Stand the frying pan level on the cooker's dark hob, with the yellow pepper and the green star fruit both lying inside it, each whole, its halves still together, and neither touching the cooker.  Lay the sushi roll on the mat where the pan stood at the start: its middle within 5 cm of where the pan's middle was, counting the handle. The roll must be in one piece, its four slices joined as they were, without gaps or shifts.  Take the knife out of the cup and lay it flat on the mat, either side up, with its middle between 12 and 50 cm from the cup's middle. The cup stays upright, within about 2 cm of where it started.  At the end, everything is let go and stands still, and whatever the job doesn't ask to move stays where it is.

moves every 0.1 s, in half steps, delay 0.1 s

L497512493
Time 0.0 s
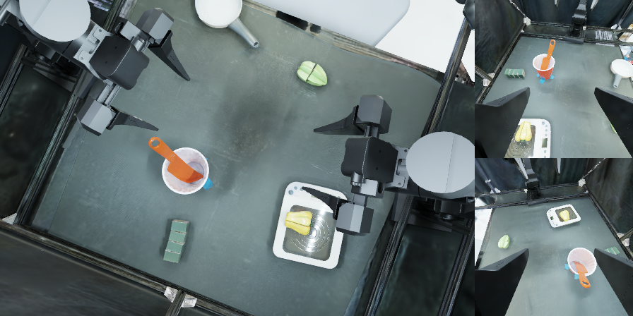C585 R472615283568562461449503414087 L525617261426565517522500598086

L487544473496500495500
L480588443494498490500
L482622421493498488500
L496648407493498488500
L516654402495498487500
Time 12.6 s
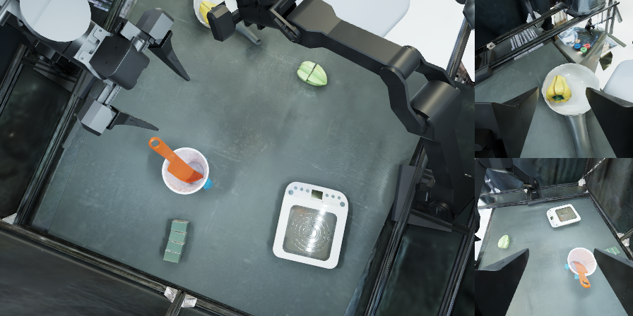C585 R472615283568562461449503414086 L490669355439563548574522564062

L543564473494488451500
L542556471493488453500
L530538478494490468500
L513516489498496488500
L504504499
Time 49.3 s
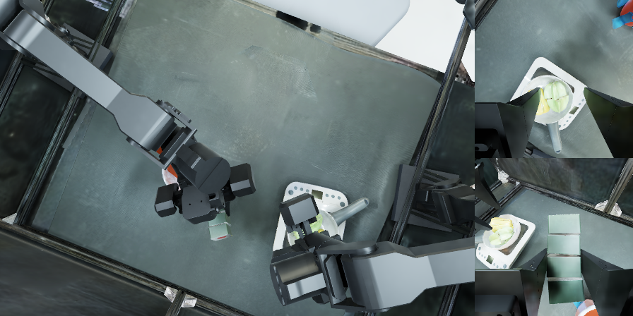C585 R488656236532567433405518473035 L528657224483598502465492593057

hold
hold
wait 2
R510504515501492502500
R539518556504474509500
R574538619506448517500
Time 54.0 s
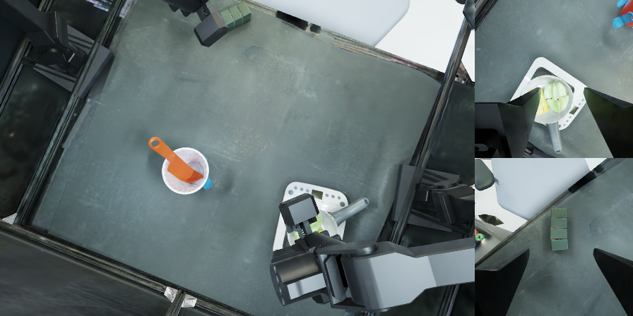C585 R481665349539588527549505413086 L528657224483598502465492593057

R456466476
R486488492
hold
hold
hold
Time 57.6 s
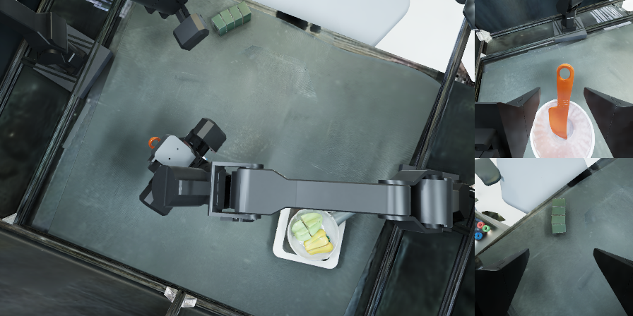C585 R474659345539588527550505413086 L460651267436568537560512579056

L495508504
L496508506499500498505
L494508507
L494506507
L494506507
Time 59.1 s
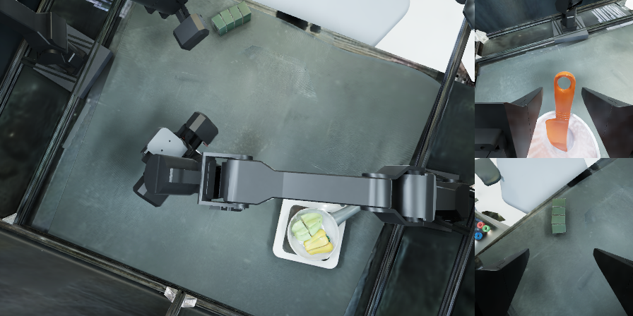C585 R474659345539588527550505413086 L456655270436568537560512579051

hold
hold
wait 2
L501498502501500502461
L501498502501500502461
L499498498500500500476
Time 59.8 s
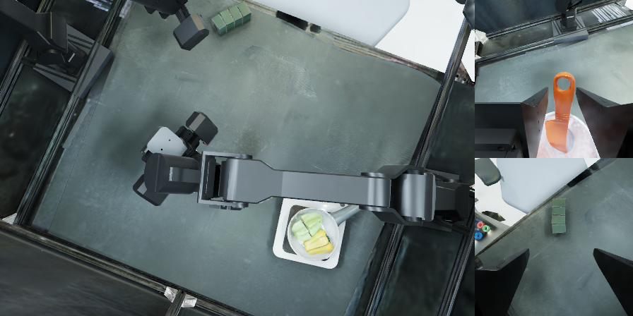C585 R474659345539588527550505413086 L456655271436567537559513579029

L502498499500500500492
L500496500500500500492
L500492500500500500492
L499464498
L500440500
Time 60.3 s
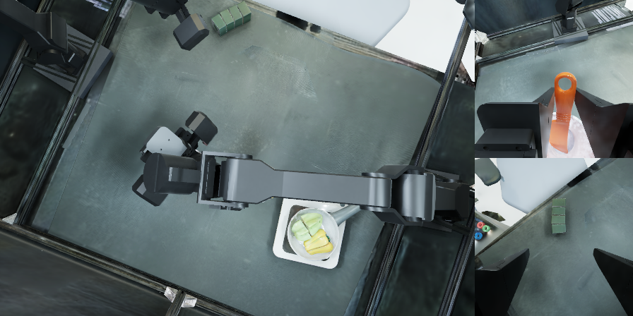C585 R474659345539588527550505413086 L456653271436568537559512579021

L506410500502486506490
L513394501502470510490
L525392503502462510490
L534390504502462510490
L545396504502462510490
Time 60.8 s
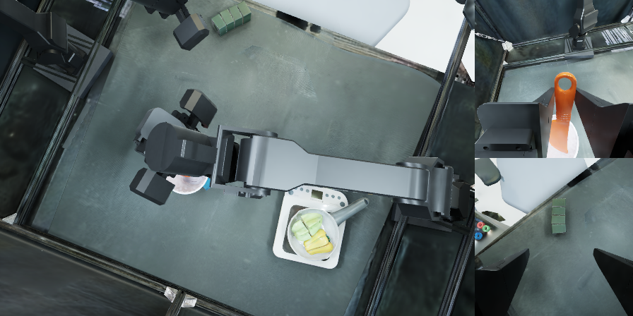C585 R474659345539588527550505413086 L459630272427563524543515589021

L552400508502464512490
L534440504501478508490
L510480498499492503490
L499502496
hold
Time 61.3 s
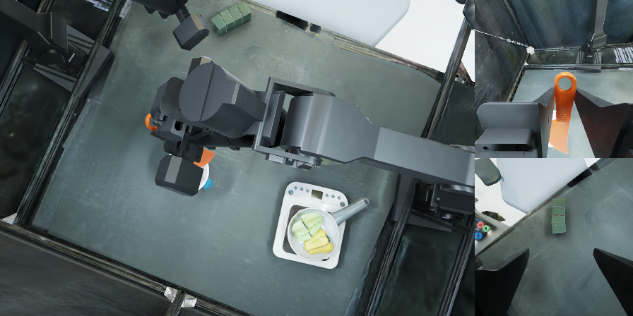C585 R474659345539588527550505413086 L466614273419559509523518596021

hold
hold
hold
L508526514497504493490
L531600552490512469490
L575690595477522440490
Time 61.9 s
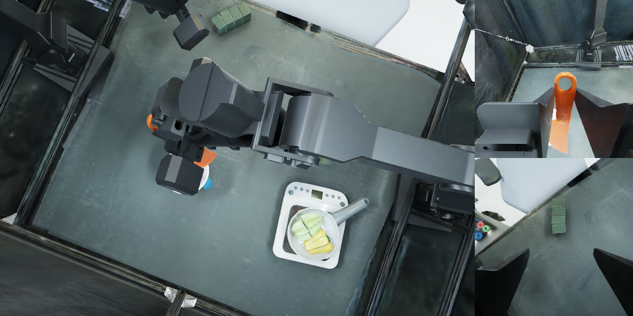C585 R474659345539588527550505413086 L467618275422562509526518595021

L633756616462532418490
L598668570473522446490
L626660554468524446490
L677678543456532431490
L723692534446540420490
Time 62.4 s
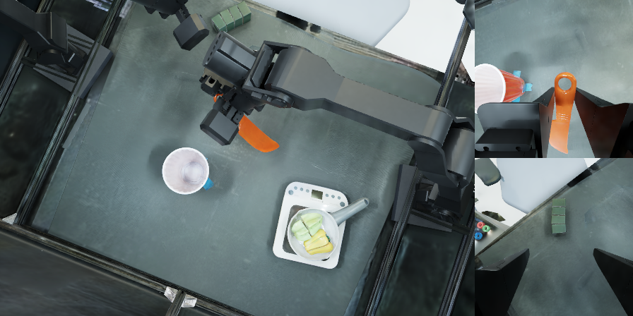C585 R474659345539588527550505413086 L496663294466594501556519581021

L693638507453534434490
L615568488469518465490
L547524493486508486490
L509504496
hold
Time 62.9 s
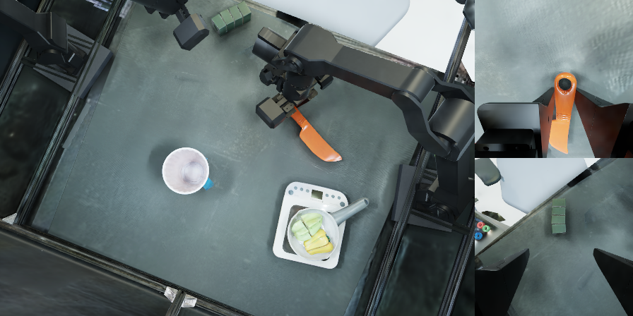C585 R474659345539588527550505413086 L529687296503597477577513562021

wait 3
L500504500
L500508500
L500510500
L500510500
L502512499
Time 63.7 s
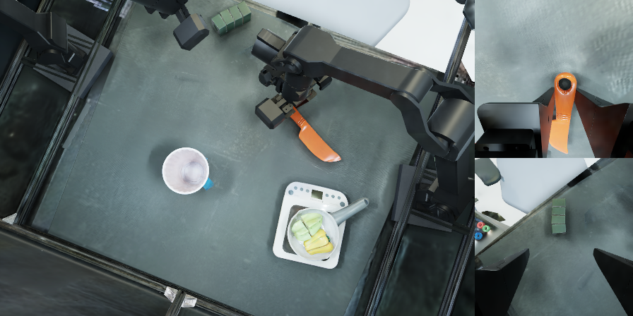C585 R474659345539588527550505413086 L529688296503597477577513563021

L501512502
L500506500
hold
hold
hold
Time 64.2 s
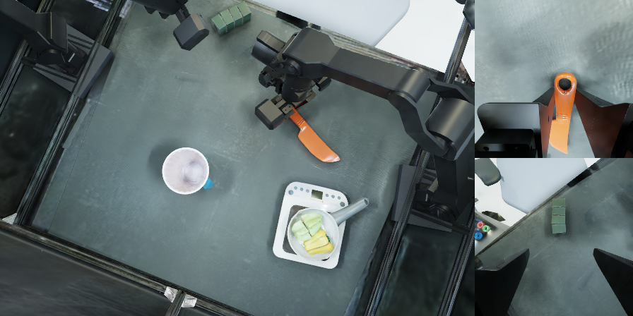C585 R474659345539588527550505413086 L529689296503597477577513563021

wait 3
L500500500500500500540
L500498500500500500540
L500494500500500500540
L500500500500500500536
L500500500500500500523
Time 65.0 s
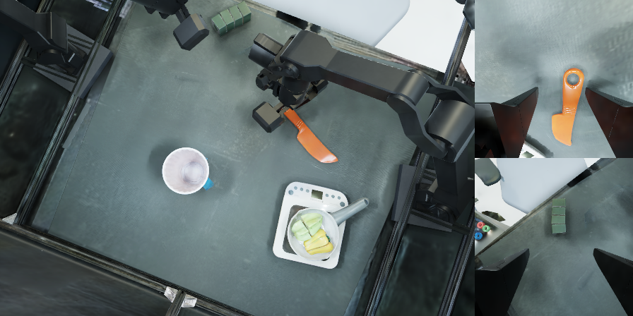C585 R474659345539588527550505413086 L527688294501597475576516564070

L500506494497500499510
L504506499
L504504500
L504502499
L504502499
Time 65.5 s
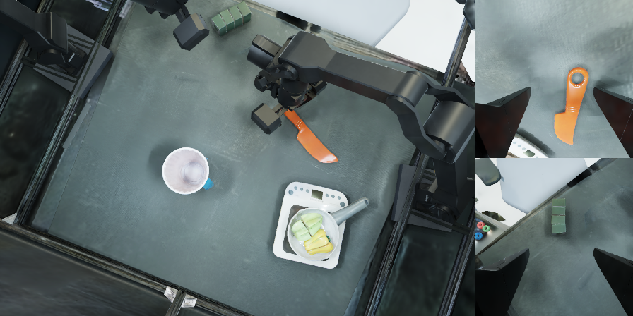C585 R474659345539588527550505413086 L526688293501597475575516564084

hold
L502504499
hold
L503504501
L503502501
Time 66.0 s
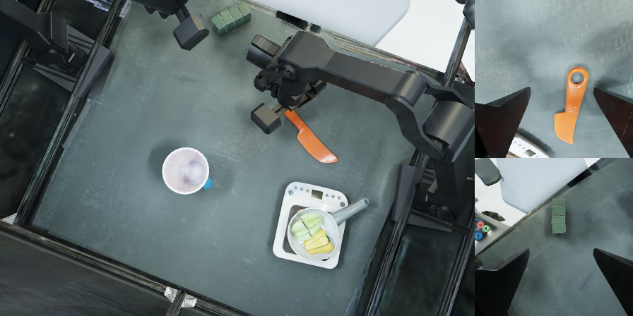C585 R474659345539588527550505413086 L527688293502597474576516564084

L504504500
L502468499
L502434499
L518406491506500510500
L535398480512500521500
L552402469516500526500
L563408463516498524500
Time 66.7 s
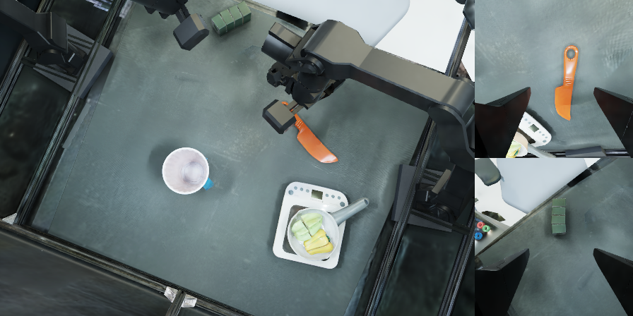C585 R474659345539588527550505413086 L532670290495598479575517564084

L570422460516498524500
L573432461515500527500
L543462477508500516500
L514486492502500506500
hold
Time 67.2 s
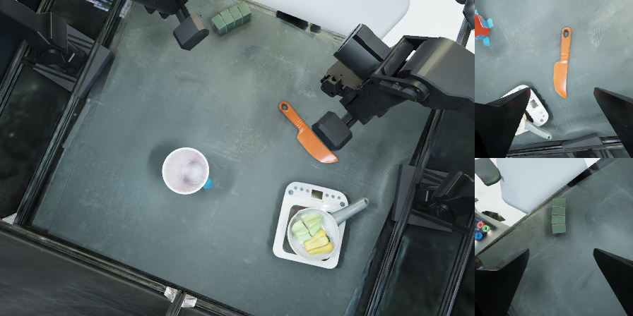C585 R474659345539588527550505413086 L546654283478597489571524566084

hold
hold
hold
hold
hold
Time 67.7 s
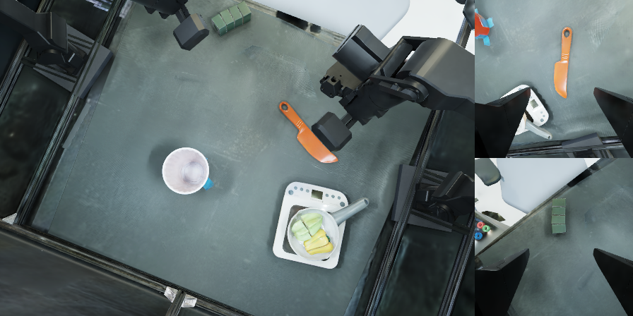C585 R474659345539588527550505413086 L546654283478597489571524566084

hold
hold
hold
hold
hold
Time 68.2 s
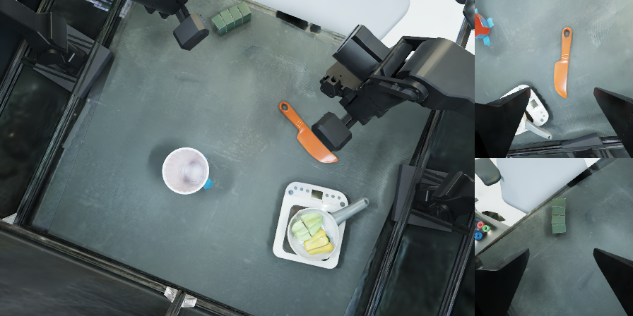C585 R474659345539588527550505413086 L546654283478597489571524566084

hold
hold
hold
hold
hold
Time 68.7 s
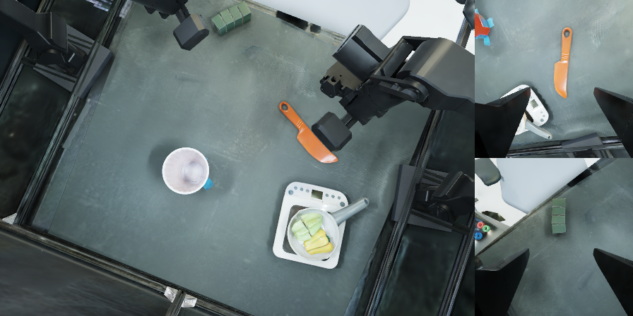C585 R474659345539588527550505413086 L546654283478597489571524566084

done
